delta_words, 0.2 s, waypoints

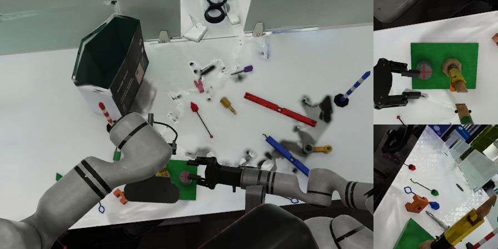R 19 915 219, -93 30 23, -5 -70 71, 39. L -66 779 237, 2 97 25, -100 0 5, 11. Camera 1017, 0 93 36, 100 0 0

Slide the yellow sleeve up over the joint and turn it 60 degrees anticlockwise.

R left 12 up 1 near 3 tipnear 9 cw 4 open 1 L tipaway 0 close 11
